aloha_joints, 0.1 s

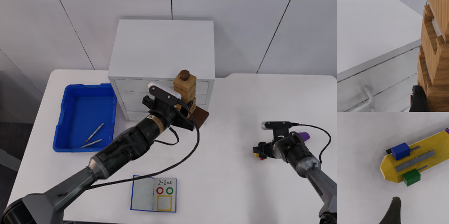R joints 4 85 -44 -23 38 22, 299 -335 142, 28 -17 -94, -5 -99 16, 70. L joints -45 87 -71 36 16 -41, 368 -2 378, 75 -51 -42, -54 -84 4, 46. Camera 1 7 1014, 46 4 -89, 2 -100 -4
[-0.780, 1.519, -1.248, 0.628, 0.279, -0.721, 0.46, 0.070, 1.480, -0.770, -0.396, 0.655, 0.378, 0.71]

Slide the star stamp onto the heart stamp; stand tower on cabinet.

[-0.774, 1.575, -1.563, 0.619, 0.563, -0.676, 0.00, 0.085, 1.594, -0.807, -0.610, 0.632, 0.931, 0.72]
